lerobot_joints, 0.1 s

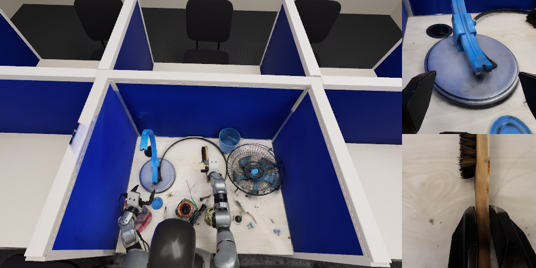R joints -67 -5 -9 54 11 42 8, 436 -75 24, 65 26 -71, 14 -97 -21, 11. L joints -2 6 31 -30 -1 36 -44, 282 219 91, 92 -23 -32, -22 -97 6, 82. Camera 56 -48 1059, 49 2 -87, 7 -100 1
{"right_j1.pos": -67.2, "right_j2.pos": -5.0, "right_j3.pos": -8.9, "right_j4.pos": 53.9, "right_j5.pos": 10.9, "right_j6.pos": 41.6, "right_j7.pos": 8.4, "right_grip.pos": 14, "left_j1.pos": -2.3, "left_j2.pos": 6.2, "left_j3.pos": 31.2, "left_j4.pos": -30.1, "left_j5.pos": -0.9, "left_j6.pos": 36.4, "left_j7.pos": -43.6, "left_grip.pos": 100}

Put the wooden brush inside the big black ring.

{"right_j1.pos": -68.1, "right_j2.pos": -4.6, "right_j3.pos": -8.3, "right_j4.pos": 54.8, "right_j5.pos": 10.5, "right_j6.pos": 41.6, "right_j7.pos": 8.9, "right_grip.pos": 0, "left_j1.pos": -2.3, "left_j2.pos": 6.2, "left_j3.pos": 31.2, "left_j4.pos": -30.1, "left_j5.pos": -0.9, "left_j6.pos": 36.4, "left_j7.pos": -43.6, "left_grip.pos": 100}
